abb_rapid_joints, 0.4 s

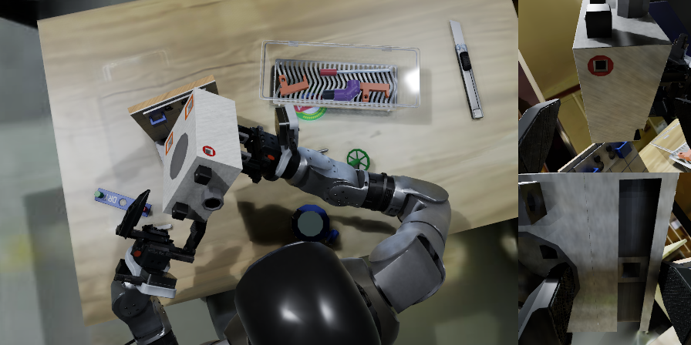R joints -22 -38 37 -26 80 -15 12, 276 1 235, 57 68 46, 78 -26 -57, 54. L joints 4 24 6 -24 -25 -34 -46, 215 87 235, 45 -74 50, -56 -67 -49, 82. Camera 100 19 931, 15 -8 -99, -46 -89 0
T_ROB_R: MoveAbsJ [-22.0,-37.8,37.4,-26.4,79.6,-15.5,11.8], vmax, fine, tool0;
T_ROB_R: g_MoveTo 53.8;
T_ROB_L: MoveAbsJ [4.0,24.1,5.8,-24.5,-25.0,-34.1,-46.3], vmax, fine, tool0;
T_ROB_L: g_MoveTo 81.8;

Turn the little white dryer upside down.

T_ROB_R: MoveAbsJ [-22.2,-37.9,37.2,-27.6,80.0,-15.5,11.4], vmax, fine, tool0;
T_ROB_R: g_MoveTo 13.7;
T_ROB_L: g_MoveTo 82.2;
